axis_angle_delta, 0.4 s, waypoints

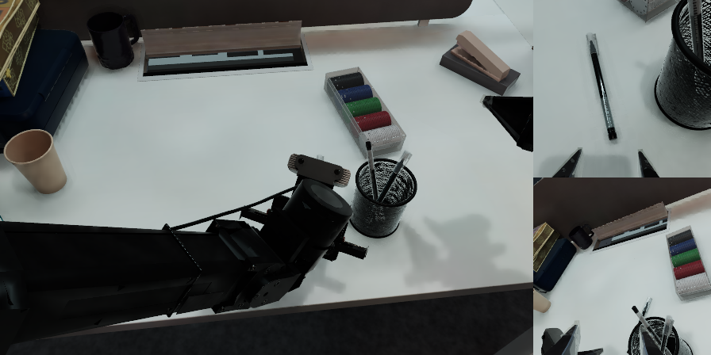R 281 -257 288, 85 42 -31, 21 -82 -53, 37. L 307 -74 73, 71 -38 -60, -49 -87 -3, 32. Camera -31 35 605, 61 -8 -79, -12 -99 0

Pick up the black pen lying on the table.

right position: -0.1 0.1 0.1; rotation: 0.39 -0.02 0.92 0.4; gripper: 3.6
left position: 4.4 -1.4 -4.9; rotation: -0.75 0.33 0.57 0.9; gripper: 3.2
